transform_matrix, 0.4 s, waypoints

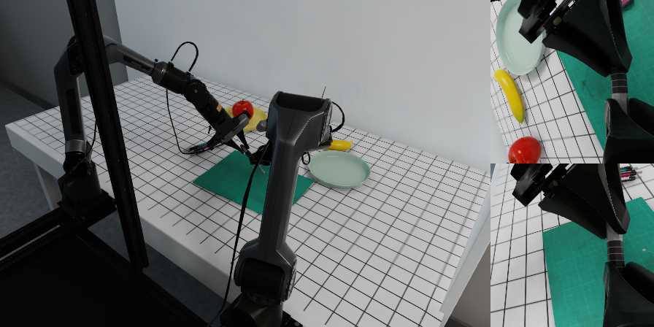R 339 -17 94, -6 80 -59, 95 -13 -28, 13. L 345 33 109, 39 -42 -82, -75 36 -55, 13. Camera -351 -530 668, 64 51 -56, 63 -78 1
right matrix: 0.304 0.951 -0.063 0.339 0.583 -0.133 0.802 -0.017 0.754 -0.280 -0.594 0.094; gripper: 0.013
left matrix: -0.527 -0.753 0.393 0.345 -0.831 0.360 -0.425 0.033 0.178 -0.551 -0.815 0.109; gripper: 0.013

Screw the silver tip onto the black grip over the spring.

right matrix: 0.302 0.951 -0.067 0.337 0.584 -0.129 0.801 -0.016 0.753 -0.281 -0.595 0.095; gripper: 0.000
left matrix: -0.522 -0.754 0.398 0.345 -0.834 0.354 -0.423 0.033 0.178 -0.553 -0.814 0.110; gripper: 0.024
